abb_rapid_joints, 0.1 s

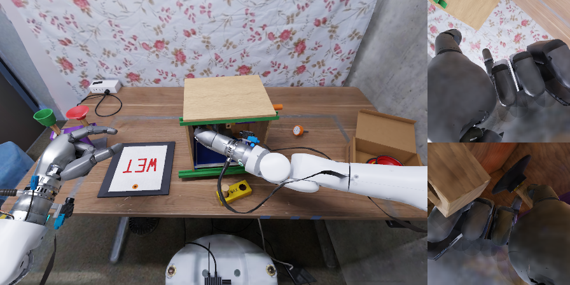R joints -14 -49 -85 -110 -163 -11 19, 549 56 204, 91 11 40, 12 -99 -1, 13, tips -53 -152 226, -54 -174 228, -20 -142 134, -1 -145 130, 17 -145 120. L joints 127 55 -23 -128 -15 -28 35, 363 263 268, 49 -80 -34, 85 52 0, 43, tips -79 142 217, -79 195 217, -35 150 115, -16 152 116, 7 157 113. Camera 42 28 609, 68 1 -74, 0 -100 -1
T_ROB_R: MoveAbsJ [-13.7,-49.4,-85.1,-110.5,-163.2,-10.7,18.8], vmax, fine, tool0;
T_ROB_R: g_MoveTo 13.1;
T_ROB_R: Set_thumb [-53.2,-152.5,226.0];
T_ROB_R: Set_index [-53.9,-174.3,228.2];
T_ROB_R: Set_middle [-20.5,-141.5,133.6];
T_ROB_R: Set_ring [-0.9,-145.1,130.2];
T_ROB_R: Set_little [17.3,-145.5,119.5];
T_ROB_L: MoveAbsJ [127.5,54.7,-23.3,-127.6,-14.8,-27.7,35.0], vmax, fine, tool0;
T_ROB_L: g_MoveTo 42.5;
T_ROB_L: Set_thumb [-79.1,141.6,216.5];
T_ROB_L: Set_index [-79.4,195.2,217.1];
T_ROB_L: Set_middle [-35.4,149.6,115.0];
T_ROB_L: Set_ring [-15.6,151.5,115.7];
T_ROB_L: Set_little [7.4,157.1,113.1];

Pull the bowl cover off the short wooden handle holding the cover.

T_ROB_R: MoveAbsJ [-14.0,-50.6,-86.1,-112.6,-163.8,-10.0,19.8], vmax, fine, tool0;
T_ROB_R: g_MoveTo 0.0;
T_ROB_R: Set_thumb [-53.2,-152.4,226.0];
T_ROB_L: g_MoveTo 45.2;
T_ROB_L: Set_thumb [-79.0,141.8,216.5];
T_ROB_L: Set_index [-79.3,194.9,217.1];
